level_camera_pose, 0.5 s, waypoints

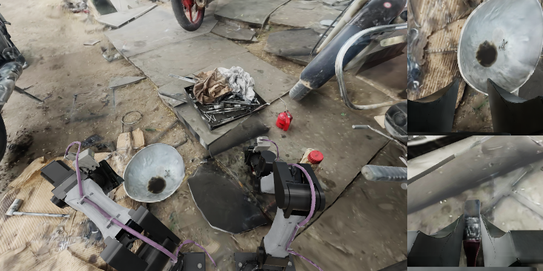R 228 739 514, -10 22 97, 99 11 8, 24. L -322 624 293, -3 73 68, 83 -35 42, 43. Camera 763, 0 77 64, 100 -1 0
R557685379490522597599511508024 L419656323497573568583465542043

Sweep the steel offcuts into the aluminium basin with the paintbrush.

R556687376488524596599511510039 L419652323494572569586468540043
